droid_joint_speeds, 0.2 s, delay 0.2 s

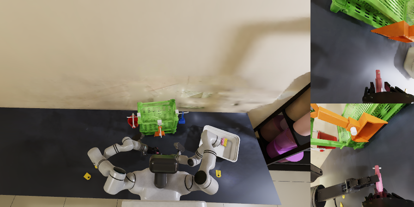R joints 72 82 155 -118 131 -45 34, 229 14 111, 26 73 -63, -18 -61 -77, 15. L joints -31 -84 128 108 107 56 111, 261 32 112, 7 -59 -81, 21 -78 59, 33. Camera -126 14 1422, 54 2 -84, 3 -100 -1

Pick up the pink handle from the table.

[0.00, 0.00, 0.00, 0.00, 0.00, 0.00, 0.00, 1.00, -0.02, -0.07, 0.04, -0.07, 0.05, -0.02, 0.00, 0.51]
